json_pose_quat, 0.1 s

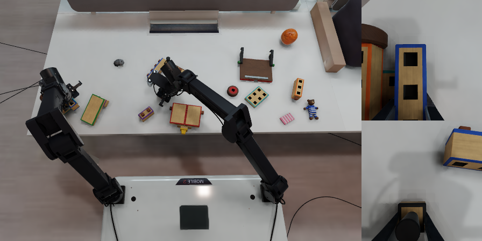R 442 130 17, 21 46 -86, 91 -42 0, 31. L 405 550 46, 34 36 -87, 71 -70 -1, 31. Camera -42 57 907, 36 -1 -93, -1 -100 1
{"right": {"position": [0.442, 0.130, 0.017], "rotation": [0.141, -0.814, -0.519, -0.219], "gripper": 0.031}, "left": {"position": [0.405, 0.550, 0.046], "rotation": [0.103, -0.893, -0.372, -0.232], "gripper": 0.031}}

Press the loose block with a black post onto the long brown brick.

{"right": {"position": [0.442, 0.131, 0.017], "rotation": [0.141, -0.814, -0.519, -0.218], "gripper": 0.000}, "left": {"position": [0.407, 0.547, 0.041], "rotation": [0.097, -0.896, -0.370, -0.225], "gripper": 0.000}}
